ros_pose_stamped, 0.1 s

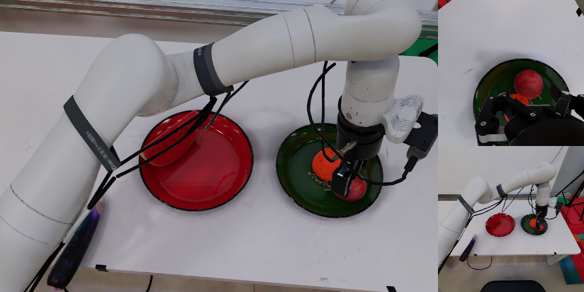R 615 -195 65, -1 -20 -98, -100 2 1, 79. Camera 178 -181 801, 41 29 -87, 58 -82 0
pose: {position: {x: 0.6154, y: -0.1954, z: 0.0650}, orientation: {x: 0.697, y: -0.710, z: 0.069, w: 0.075}}
gripper: {position: 0.0792}

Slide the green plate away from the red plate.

pose: {position: {x: 0.6125, y: -0.1898, z: 0.1101}, orientation: {x: 0.699, y: -0.707, z: 0.075, w: 0.075}}
gripper: {position: 0.0887}
